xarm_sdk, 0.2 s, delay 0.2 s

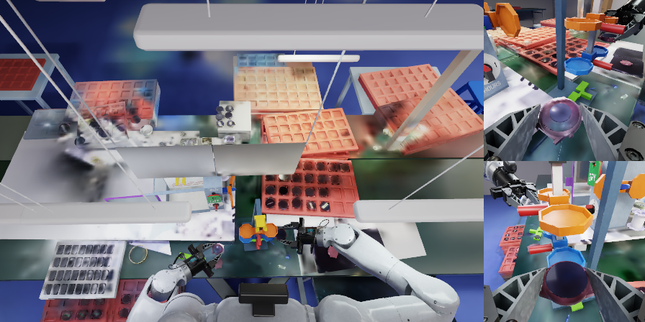R 308 -112 190, 15 89 -44, 99 -17 1, 45. L 248 145 167, 60 -67 -43, -74 -67 1, 45. Camera 30 56 1284, 49 0 -87, 1 -100 1
right.set_servo_cartesian([307.8, -112.1, 189.7, 179.3, -64.1, 81.1])
right.set_gripper_position(458)
left.set_servo_cartesian([248.0, 145.0, 167.3, 178.7, -64.5, -46.8])
left.set_gripper_position(460)

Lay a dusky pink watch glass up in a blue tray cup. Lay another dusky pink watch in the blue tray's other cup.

right.set_servo_cartesian([308.8, -111.0, 191.7, 179.2, -64.3, 81.4])
right.set_gripper_position(3)
left.set_servo_cartesian([276.8, 71.3, 191.1, 179.1, -65.2, -53.1])
left.set_gripper_position(0)
